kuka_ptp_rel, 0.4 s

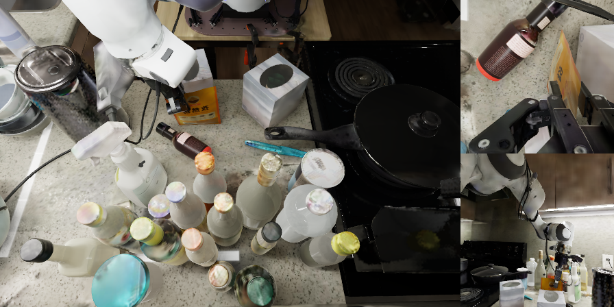R joints -6 27 -13 -100 13 113 -127, 578 -162 133, -18 17 -97, -96 -23 14, 23. Camera 936 -54 592, -45 0 -90, 0 100 0

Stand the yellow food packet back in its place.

PTP_REL {A1 0.10, A2 0.00, A3 -0.14, A4 0.06, A5 0.09, A6 -0.30, A7 -0.10}
GRIP(21.2)
